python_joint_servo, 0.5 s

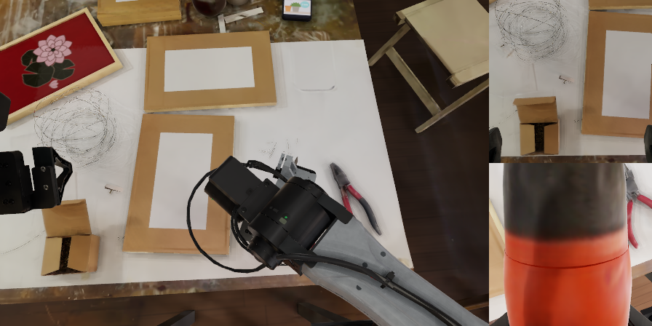R joints 45 87 75 -75 9 67, 210 -58 152, 16 -7 -99, -38 -92 1, 46. L joints 14 77 98 -84 7 12, 277 277 308, 47 -1 -88, 0 -100 1, 98. Camera 132 0 702, 34 -2 -94, -5 -100 0
right.servo_j([0.786, 1.513, 1.303, -1.302, 0.159, 1.171])
right.gripper.move(0.046)
left.servo_j([0.240, 1.348, 1.716, -1.460, 0.121, 0.203])
left.gripper.move(0.098)

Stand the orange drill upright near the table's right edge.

right.servo_j([0.786, 1.548, 1.561, -1.527, 0.156, 1.171])
right.gripper.move(0.000)
